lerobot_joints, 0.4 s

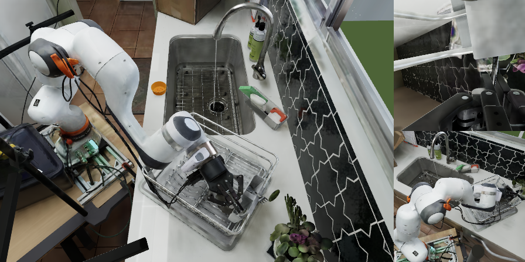R joints -57 22 -21 -103 -123 152 153, 152 -783 397, -20 -95 -25, 95 -25 19, 8. Camera -94 -852 1127, 41 40 -82, 70 -72 0
{"j1.pos": -56.7, "j2.pos": 22.4, "j3.pos": -20.9, "j4.pos": -103.5, "j5.pos": -123.3, "j6.pos": 152.5, "j7.pos": 152.8, "grip.pos": 9}

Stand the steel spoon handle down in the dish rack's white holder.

{"j1.pos": -56.5, "j2.pos": 21.8, "j3.pos": -20.4, "j4.pos": -104.8, "j5.pos": -122.9, "j6.pos": 150.5, "j7.pos": 152.2, "grip.pos": 0}
